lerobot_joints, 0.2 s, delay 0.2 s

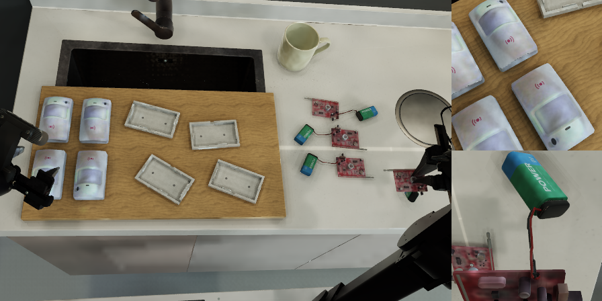R joints -47 107 104 -90 -12 45, 262 -512 116, 7 21 -97, -100 2 -7, 12. L joints -8 59 61 -51 14 19, 274 218 180, 58 -34 -74, -53 -85 -3, 70. Camera -5 -6 862, 40 -14 -91, -5 -99 12
{"right_j1.pos": -47.4, "right_j2.pos": 107.5, "right_j3.pos": 104.0, "right_j4.pos": -90.5, "right_j5.pos": -12.2, "right_j6.pos": 44.9, "right_grip.pos": 14, "left_j1.pos": -8.2, "left_j2.pos": 59.2, "left_j3.pos": 60.9, "left_j4.pos": -50.7, "left_j5.pos": 14.4, "left_j6.pos": 19.2, "left_grip.pos": 79}

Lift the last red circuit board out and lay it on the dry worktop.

{"right_j1.pos": -42.9, "right_j2.pos": 104.1, "right_j3.pos": 90.8, "right_j4.pos": -82.4, "right_j5.pos": -12.4, "right_j6.pos": 48.7, "right_grip.pos": 0, "left_j1.pos": -0.4, "left_j2.pos": 61.7, "left_j3.pos": 68.5, "left_j4.pos": -58.3, "left_j5.pos": 24.1, "left_j6.pos": 32.4, "left_grip.pos": 79}
